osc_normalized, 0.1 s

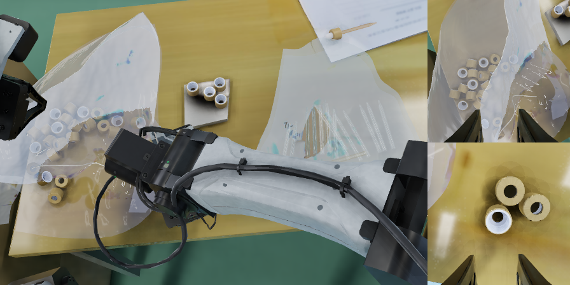R 175 65 42, 19 3 -98, 38 -93 5, 33. L 259 279 209, 45 -18 -87, -35 -94 1, 29. Camera 0 1 700, 38 6 -92, 3 -100 -5

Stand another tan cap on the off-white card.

[0.004, -0.001, 0.002, -0.005, 0.001, 0.002, 0.31, 0.000, 0.000, 0.000, 0.000, 0.000, 0.000, 0.42]
